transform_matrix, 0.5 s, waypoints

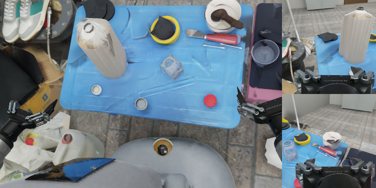R 303 -318 634, 81 24 -53, 31 -95 4, 94. L 297 299 614, 78 -27 -57, -34 -94 -2, 94. Camera 143 -212 1333, 19 26 -95, 1 -96 -26
right matrix: 0.493 0.305 0.815 0.303 0.198 -0.951 0.237 -0.318 0.847 0.045 -0.529 0.634; gripper: 0.094
left matrix: 0.529 -0.340 0.777 0.297 -0.207 -0.940 -0.271 0.299 0.823 -0.017 -0.568 0.614; gripper: 0.094

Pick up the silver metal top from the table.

right matrix: 0.184 0.555 0.811 0.281 0.250 -0.825 0.507 -0.194 0.951 0.110 -0.291 0.663; gripper: 0.070
left matrix: 0.476 -0.635 0.608 0.271 -0.433 -0.771 -0.467 0.182 0.765 -0.040 -0.642 0.574; gripper: 0.070
